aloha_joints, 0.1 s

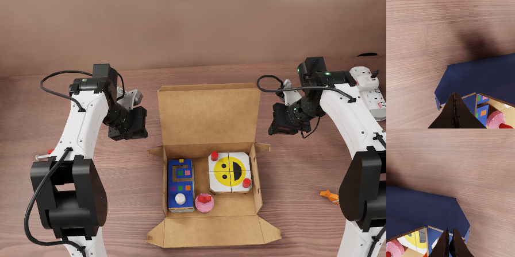R joints 1 119 102 -67 -25 3, 423 -170 127, 8 41 -91, -2 -91 -41, 0. L joints -1 122 106 -70 25 0, 430 181 126, 6 -42 -91, -1 -91 42, 0. Camera 10 55 898, 49 -1 -87, -4 -100 -1
[-0.019, 2.137, 1.846, -1.226, 0.436, 0.001, 0.00, 0.022, 2.081, 1.779, -1.169, -0.433, 0.048, 0.00]

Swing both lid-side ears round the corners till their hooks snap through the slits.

[-0.023, 2.134, 1.809, -1.185, 0.436, -0.007, 0.00, 0.029, 2.084, 1.744, -1.135, -0.433, 0.056, 0.00]
